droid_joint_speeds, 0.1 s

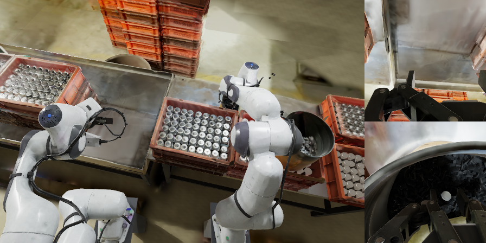R joints 4 24 -7 -105 7 128 111, 638 -326 150, -2 5 -100, 87 -49 -4, 32. L joints 1 -62 8 -161 4 126 4, 347 352 388, 46 -1 -89, 1 100 -1, 88. Camera -84 -37 1192, 49 1 -87, 6 -100 1

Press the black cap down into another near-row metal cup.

[0.13, 0.13, -0.12, 0.19, -0.05, -0.21, 0.68, 0.64, 0.00, 0.00, 0.00, 0.00, 0.00, 0.00, 0.00, 0.00]
